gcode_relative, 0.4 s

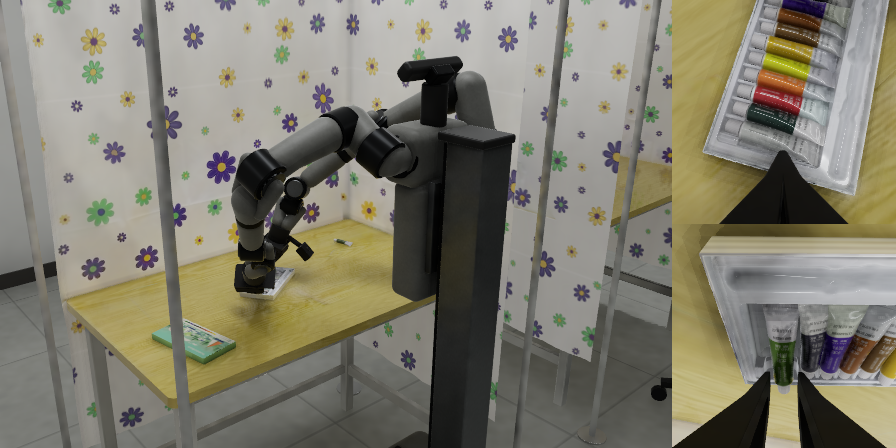R 459 155 31, 29 21 -93, -59 81 0, 17. L 346 260 25, 51 -40 -76, -62 -78 -2, 0. Camera -1088 1146 823, 73 -59 -34, -63 -78 0

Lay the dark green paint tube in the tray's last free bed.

T1 G91 G1 X-0.7 Y0.3 Z1.1 A0.0 B-0.1 C-0.2 S16.2
T2 G91 G1 X0.2 Y0.0 Z-0.4
